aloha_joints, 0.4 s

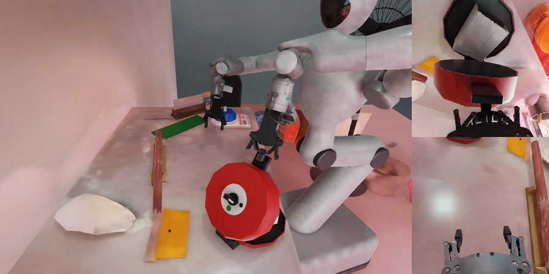R joints 44 63 -48 -105 21 21 57, 446 -150 148, 28 62 -74, 95 -6 31, 69. L joints -138 41 134 -106 -6 -3 -72, 454 262 255, 34 24 -91, -57 82 0, 0. Camera 762 745 646, -25 -82 -51, -95 30 -1
[-2.409, 0.724, 2.332, -1.852, -0.098, -0.045, -1.261, 0.00, 0.776, 1.104, -0.834, -1.824, 0.370, 0.365, 0.988, 0.98]

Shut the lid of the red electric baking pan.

[-2.411, 0.756, 2.359, -2.059, -0.070, 0.135, -1.231, 0.00, 0.776, 1.104, -0.834, -1.824, 0.370, 0.365, 0.988, 1.00]
